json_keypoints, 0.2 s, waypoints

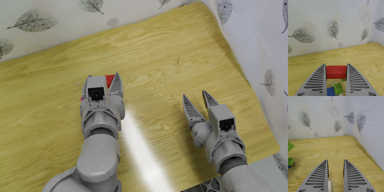R 445 -139 122, 85 -8 -53, -10 -99 0, 48. L 564 90 151, 80 -15 -58, -19 -98 -2, 63. Camera 234 78 831, 34 -11 -93, -30 -95 0
{"right": {"points": [343.5, -128.7, 185.4, 448.4, -105.1, 122.1, 441.6, -172.8, 122.1]}, "left": {"points": [467.8, 107.3, 220.9, 556.0, 48.9, 150.6, 572.0, 130.4, 152.0]}}

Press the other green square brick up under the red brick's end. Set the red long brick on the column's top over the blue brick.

{"right": {"points": [342.4, -127.9, 184.5, 447.2, -103.8, 121.0, 440.4, -172.7, 121.2]}, "left": {"points": [452.8, 108.1, 229.0, 550.6, 86.9, 159.5, 550.7, 129.1, 159.5]}}
